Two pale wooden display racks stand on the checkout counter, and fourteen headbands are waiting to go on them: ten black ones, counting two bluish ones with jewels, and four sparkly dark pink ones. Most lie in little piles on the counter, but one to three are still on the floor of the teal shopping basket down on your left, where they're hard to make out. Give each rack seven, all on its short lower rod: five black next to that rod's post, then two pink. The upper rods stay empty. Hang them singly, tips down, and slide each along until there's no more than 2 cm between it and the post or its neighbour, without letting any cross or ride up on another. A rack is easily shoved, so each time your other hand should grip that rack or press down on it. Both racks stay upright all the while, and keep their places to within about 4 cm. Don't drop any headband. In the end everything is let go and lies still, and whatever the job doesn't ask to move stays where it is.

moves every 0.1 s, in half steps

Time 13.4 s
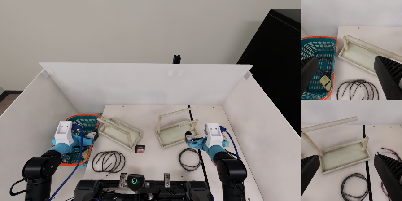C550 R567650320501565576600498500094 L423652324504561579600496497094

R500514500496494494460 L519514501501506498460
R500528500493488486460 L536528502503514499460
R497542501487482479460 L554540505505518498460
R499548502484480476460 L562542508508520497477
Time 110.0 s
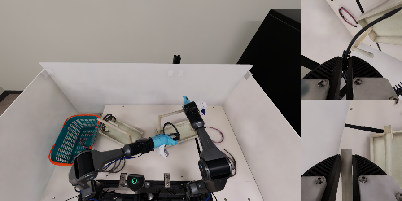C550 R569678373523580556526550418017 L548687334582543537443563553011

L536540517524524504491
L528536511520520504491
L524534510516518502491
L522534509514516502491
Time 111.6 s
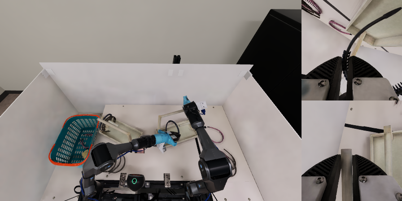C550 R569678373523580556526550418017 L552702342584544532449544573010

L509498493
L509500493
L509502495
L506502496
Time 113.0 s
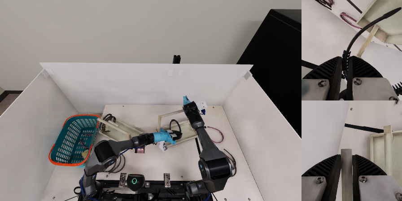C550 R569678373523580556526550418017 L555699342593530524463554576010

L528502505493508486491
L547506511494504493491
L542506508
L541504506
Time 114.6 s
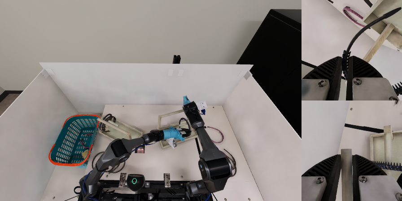C550 R569678373523580556526550418017 L573702347595525520469557576010

L503506499499498502514
L501506498499498502512
L501506498499498502509
L501504498
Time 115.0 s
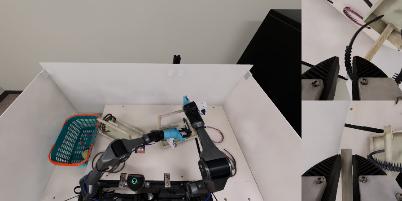C550 R569678373523580556526550418017 L573702347595525520469557576021

L501504498
L500506500
hold
hold
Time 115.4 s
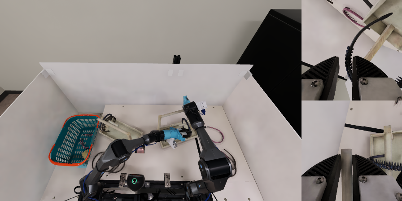C550 R569678373523580556526550418017 L573702347595525520468557576021

hold
hold
L481500494
L463498489
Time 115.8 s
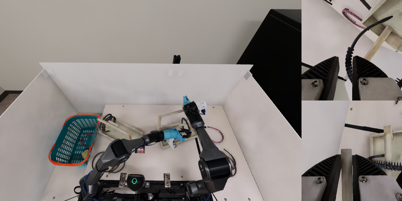C550 R569678373523580556526550418017 L571704346594527521467557575021

L450492486
L445476486
L451464482495498491518
L456462480487496488518
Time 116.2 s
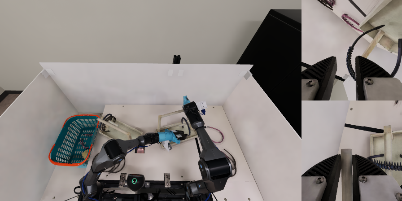C550 R569678373523580556526550418017 L563704343593529521465559573034

L460462477476490484510
L464462472469488481500
L468460474463484480500
L471460475459484479500
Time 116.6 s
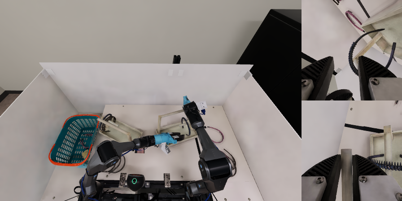C550 R569678373523580556526550418017 L557701340593527525464572559039

L478460480457482478500
L480462485457482478500
L483464489457480478500
L483468493456480480500
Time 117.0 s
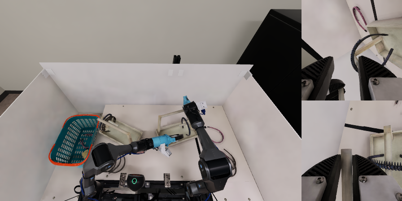C550 R569678373523580556526550418017 L554696337592524530466587536039

L484472496456480480500
L484476498454480481500
L485478500454482481500
L485478500454482481500
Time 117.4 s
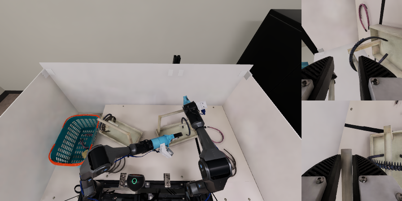C550 R569678373523580556526550418017 L552694337591523535472595510039

L482478501454482481500
L480478501454482481500
L480478502454482481500
L477478504454482481500
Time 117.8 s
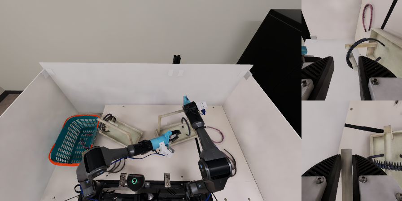C550 R569678373523580556526550418017 L549691337589524539481597483039

L476478505453482483500
L474478505453482483500
L474480505456482482500
L474480505456482482500
